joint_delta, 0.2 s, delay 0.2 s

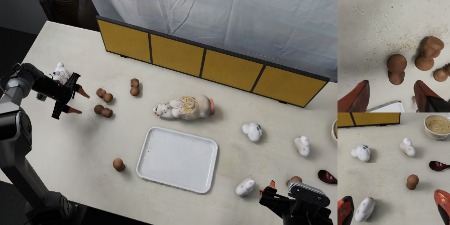R joints -7 35 -31 0 43 0, 203 -320 228, 74 -10 -66, -12 -99 2, 99. L joints 27 115 -75 -34 66 -31, 361 371 85, 17 -47 -87, 95 -16 27, 50. Camera -8 -48 985, 42 11 -90, 26 -97 0

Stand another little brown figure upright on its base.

R500500500500500500501 L496509495499509498499
